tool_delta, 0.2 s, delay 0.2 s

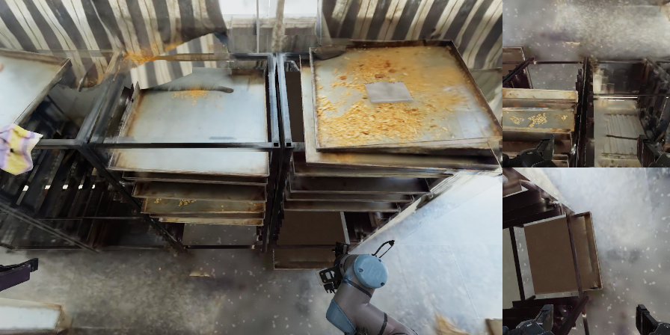R 289 969 191, -1 97 25, -17 24 -96, 88. L -484 545 112, 2 87 49, -100 1 3, 88. Camera 1674, 0 85 53, 100 1 0

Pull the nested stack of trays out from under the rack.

R530517683493498432500
